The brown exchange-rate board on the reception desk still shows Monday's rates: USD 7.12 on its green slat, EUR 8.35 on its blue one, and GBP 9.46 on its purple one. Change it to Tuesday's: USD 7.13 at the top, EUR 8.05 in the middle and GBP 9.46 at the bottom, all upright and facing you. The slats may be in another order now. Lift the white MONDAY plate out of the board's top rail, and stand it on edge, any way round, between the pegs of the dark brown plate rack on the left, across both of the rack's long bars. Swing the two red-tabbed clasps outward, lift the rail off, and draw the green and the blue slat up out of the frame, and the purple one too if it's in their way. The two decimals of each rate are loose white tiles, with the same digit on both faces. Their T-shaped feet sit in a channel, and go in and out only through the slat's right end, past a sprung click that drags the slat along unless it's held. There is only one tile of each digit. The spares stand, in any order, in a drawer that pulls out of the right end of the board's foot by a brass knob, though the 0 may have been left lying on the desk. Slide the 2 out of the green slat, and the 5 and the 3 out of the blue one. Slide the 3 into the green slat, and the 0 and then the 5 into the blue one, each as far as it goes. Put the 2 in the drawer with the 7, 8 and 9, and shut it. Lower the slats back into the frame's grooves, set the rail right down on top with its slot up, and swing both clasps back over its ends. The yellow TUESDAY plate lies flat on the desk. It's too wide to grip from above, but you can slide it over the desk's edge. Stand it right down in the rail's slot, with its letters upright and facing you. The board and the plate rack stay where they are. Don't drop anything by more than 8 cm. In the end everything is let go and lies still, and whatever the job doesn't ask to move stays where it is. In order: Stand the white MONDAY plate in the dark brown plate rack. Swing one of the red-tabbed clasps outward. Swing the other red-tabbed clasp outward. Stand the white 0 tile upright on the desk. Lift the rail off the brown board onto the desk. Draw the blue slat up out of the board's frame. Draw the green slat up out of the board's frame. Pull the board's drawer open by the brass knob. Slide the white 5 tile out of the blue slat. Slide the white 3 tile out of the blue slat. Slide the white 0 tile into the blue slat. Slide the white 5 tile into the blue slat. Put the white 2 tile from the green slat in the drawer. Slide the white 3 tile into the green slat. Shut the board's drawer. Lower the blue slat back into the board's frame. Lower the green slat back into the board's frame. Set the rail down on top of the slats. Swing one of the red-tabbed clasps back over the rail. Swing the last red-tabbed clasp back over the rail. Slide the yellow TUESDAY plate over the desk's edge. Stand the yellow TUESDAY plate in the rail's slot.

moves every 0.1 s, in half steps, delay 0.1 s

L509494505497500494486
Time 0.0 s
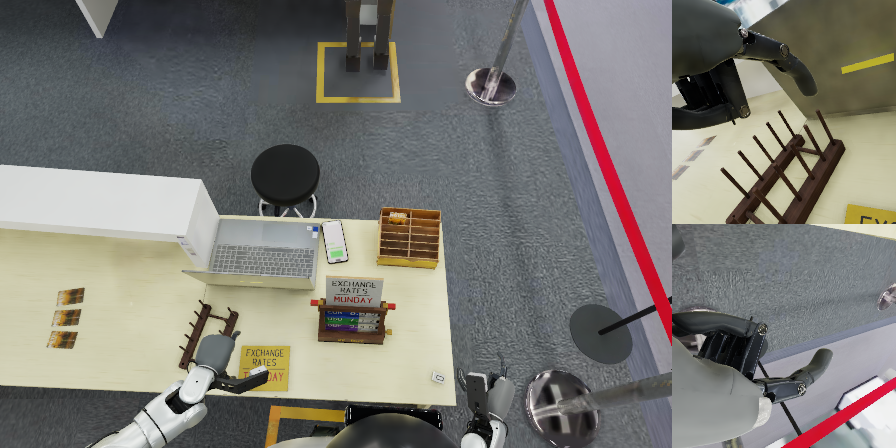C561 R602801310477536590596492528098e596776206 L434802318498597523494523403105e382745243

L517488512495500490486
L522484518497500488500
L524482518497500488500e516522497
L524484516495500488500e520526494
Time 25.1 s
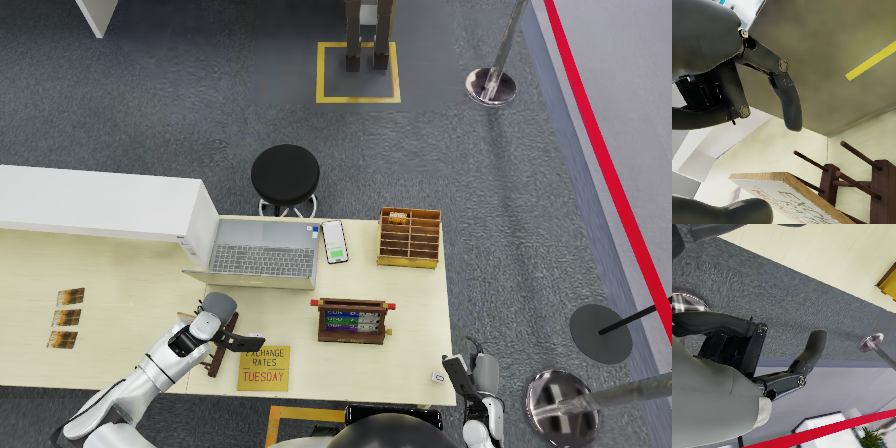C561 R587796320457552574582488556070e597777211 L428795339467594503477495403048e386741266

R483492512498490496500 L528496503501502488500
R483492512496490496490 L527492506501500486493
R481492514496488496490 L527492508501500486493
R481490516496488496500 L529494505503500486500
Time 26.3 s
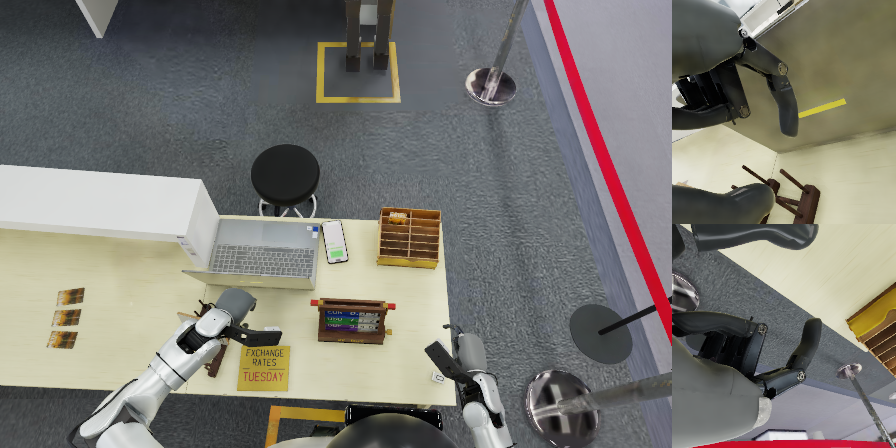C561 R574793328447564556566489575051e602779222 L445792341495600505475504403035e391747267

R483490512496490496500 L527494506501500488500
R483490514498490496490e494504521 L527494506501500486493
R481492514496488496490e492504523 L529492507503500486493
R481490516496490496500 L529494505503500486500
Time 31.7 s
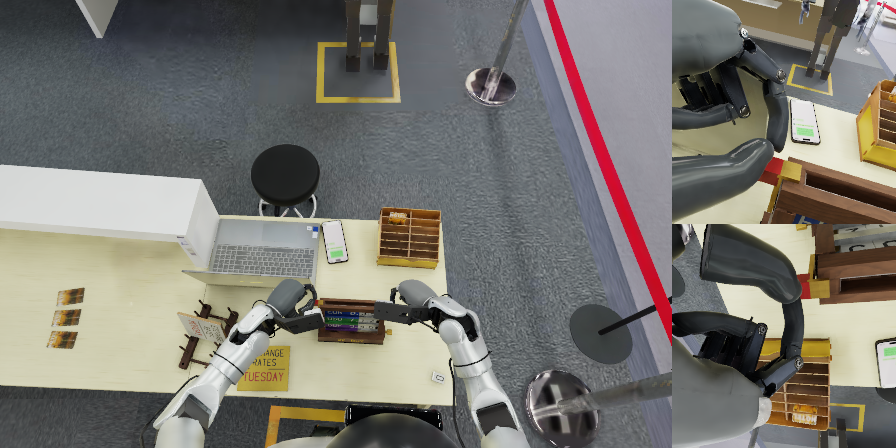C561 R542787348450586496506507600000e595770270 L490786351566574512487528405000e420764272

R498516500 L504514500
R496516498 L506514499
R496514496 L506512499
R496510496 L504510498
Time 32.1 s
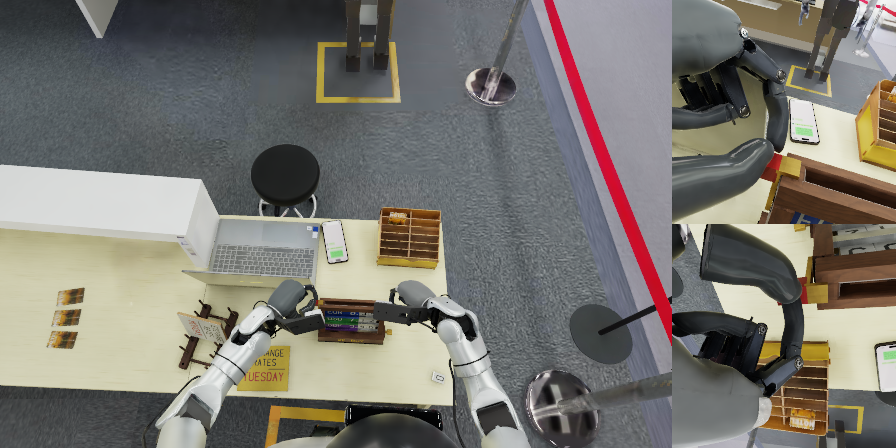C561 R541789348450586496505508600000e595770270 L491788351567573513487529405000e421764272

R496508496 L502508496
R498508496 L500508496
R506510495 L493510495
R512510495 L486510495
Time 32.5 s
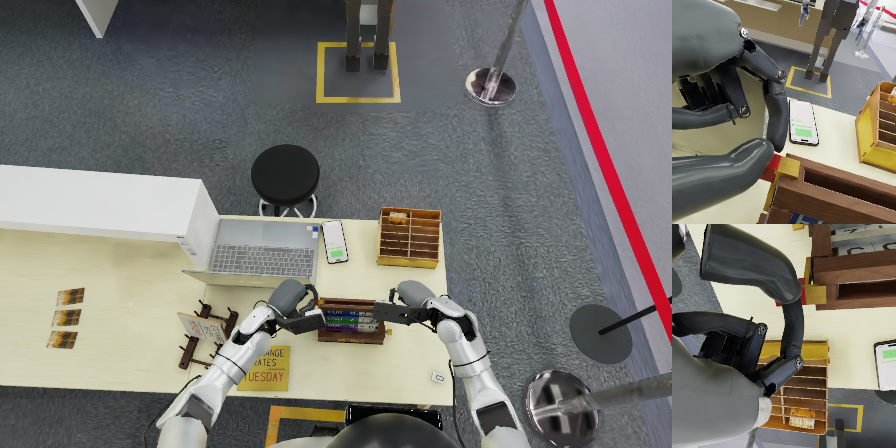C561 R541789348449586497505507600000e595770270 L491788351567573514488529405000e422764272

R512510495 L486510495
R512510497 L486510497
R514512495 L488510497
R514512495 L488510497
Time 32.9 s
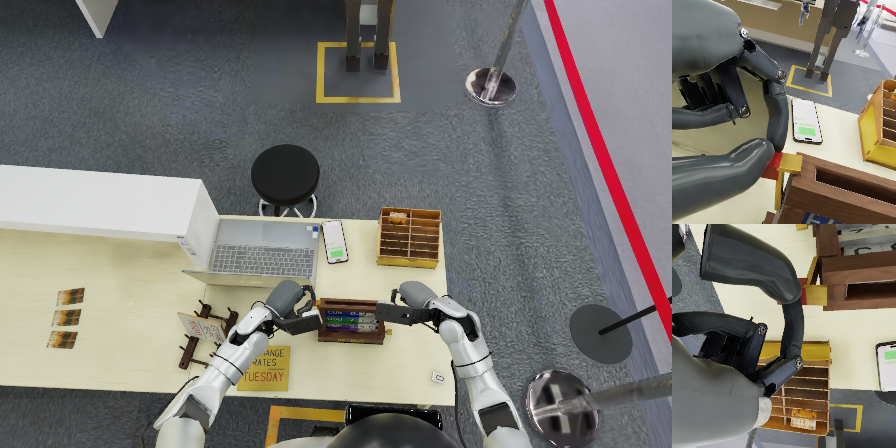C561 R542790348449586496505507600000e596770270 L489789351567573513487529405000e420764272

R512512495 L488510497
R510510495 L490510499
R510512495 L490512499
R508510495 L490512499
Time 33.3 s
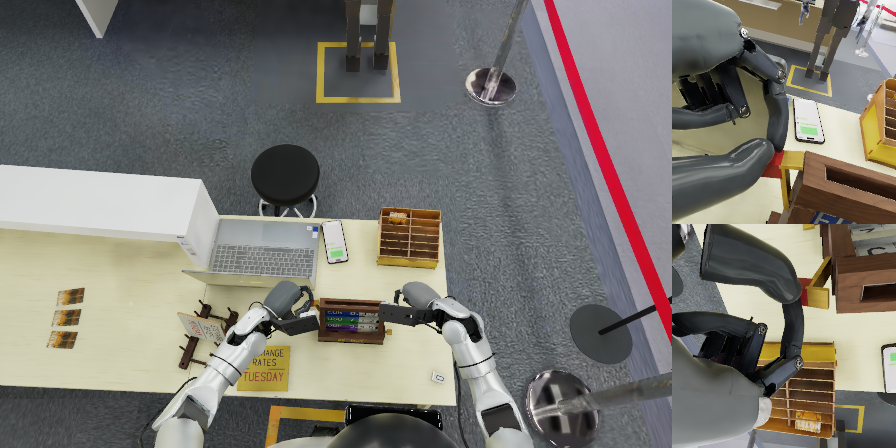C561 R545791347449586496505507600000e598770269 L487789350567573513487529405000e419764271

R508510495 L488512499
R508512495 L488514497
R508512495 L488514497
R508512495 L490514497
